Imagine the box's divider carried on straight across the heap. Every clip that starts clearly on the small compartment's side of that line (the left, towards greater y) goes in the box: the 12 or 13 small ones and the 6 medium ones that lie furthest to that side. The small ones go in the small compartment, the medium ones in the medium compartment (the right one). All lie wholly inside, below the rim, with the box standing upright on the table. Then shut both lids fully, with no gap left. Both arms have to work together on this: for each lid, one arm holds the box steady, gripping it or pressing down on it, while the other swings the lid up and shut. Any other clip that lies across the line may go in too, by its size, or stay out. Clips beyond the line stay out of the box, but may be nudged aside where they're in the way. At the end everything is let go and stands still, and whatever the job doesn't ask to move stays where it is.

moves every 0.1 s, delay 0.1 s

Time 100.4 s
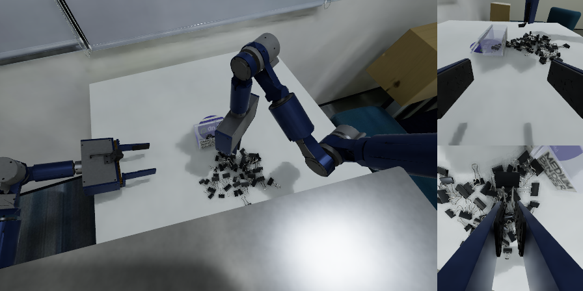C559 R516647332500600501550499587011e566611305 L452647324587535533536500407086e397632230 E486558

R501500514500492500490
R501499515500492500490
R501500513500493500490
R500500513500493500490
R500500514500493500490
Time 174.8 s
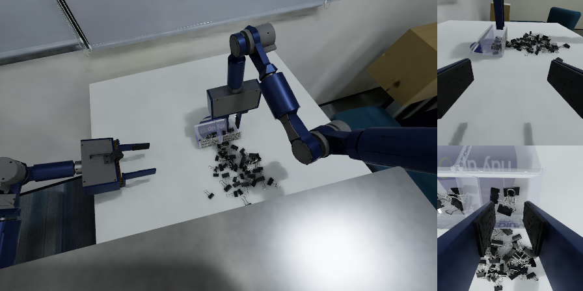C559 R515653359501600500596499529031e556603308 L452647324587535533536500407086e397632230 E486558

R499496500
hold
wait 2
R498500494500499500495
R497501489500498500495
R496501486500497500500
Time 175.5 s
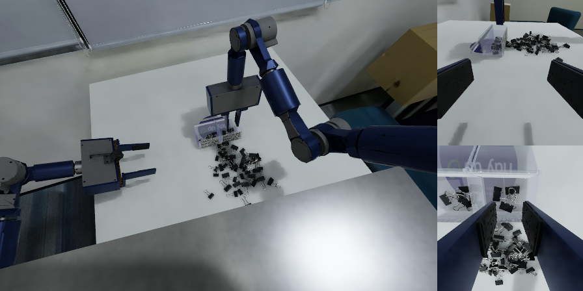C559 R515650358501600501595499530028e555602308 L452647324587535533536500407086e397632230 E486558

R496501486500497500500
R496501486500497500500
R497501486500497500500
R497501486500497500500
R496501487500497500500
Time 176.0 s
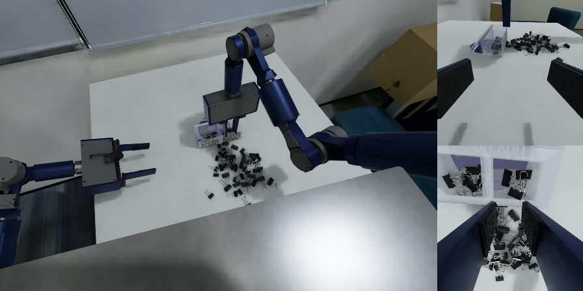C559 R513650350501600501594499535027e555606304 L452647324587535533536500407086e397632230 E486558

R496501488500497500500
R496501487500497500500
R496502486500497500500
R497502487500497500500
R496502487500497500500
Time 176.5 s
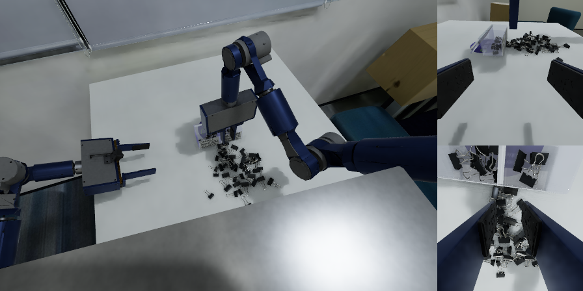C559 R511651344501600501592499540027e555609301 L452647324587535533536500407086e397632230 E486558

R496503486500497500500
R496503486500496500500
R497503487500496500500
R497503487500497500500
R496503486500497500500
